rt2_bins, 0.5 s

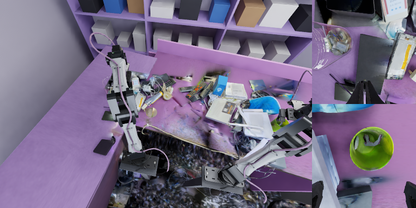R 334 -551 133, 16 -16 -98, -8 -99 14, 88. L 386 415 187, 21 19 -96, 13 -98 -17, 2. Camera -121 114 831, 52 10 -85, 18 -98 0

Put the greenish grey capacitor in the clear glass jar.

0 128 128 128 128 128 128 0 133 174 127 135 119 128 255
